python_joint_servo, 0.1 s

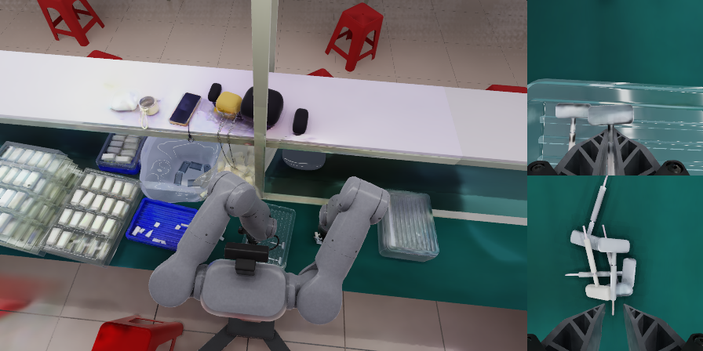R joints 37 -71 -97 -115 -107 -2 -10, 302 -289 84, 1 0 -100, -100 6 -1, 13. L joints -28 -116 63 -107 62 -27 2, 252 22 53, 2 20 -98, 100 -9 0, 3. Camera -106 -47 1334, 48 3 -88, 10 -100 1
right.servo_j([0.640, -1.246, -1.698, -2.014, -1.859, -0.040, -0.177])
right.gripper.move(0.013)
left.servo_j([-0.495, -2.020, 1.095, -1.872, 1.075, -0.468, 0.027])
left.gripper.move(0.003)

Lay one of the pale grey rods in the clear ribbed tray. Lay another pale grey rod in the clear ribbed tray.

right.servo_j([0.641, -1.239, -1.701, -1.998, -1.864, -0.039, -0.199])
right.gripper.move(0.012)
left.servo_j([-0.443, -1.976, 1.054, -1.855, 1.174, -0.545, 0.011])
left.gripper.move(0.000)
